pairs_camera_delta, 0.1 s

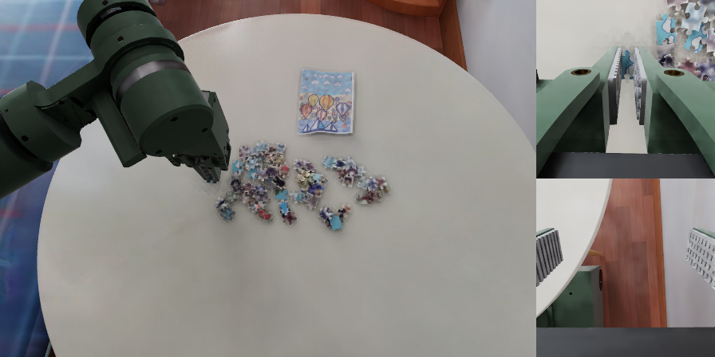R 414 192 407, 8 11 99, 99 11 -9, 85. L -88 -12 636, 7 31 95, 99 9 -11, 9. Camera 604, -6 -42 -91

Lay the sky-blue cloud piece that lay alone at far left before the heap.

L: position x=+1 y=+0 z=+0 rotation rx=+0.1 ry=+0.4 rz=+0.9 grip=-3
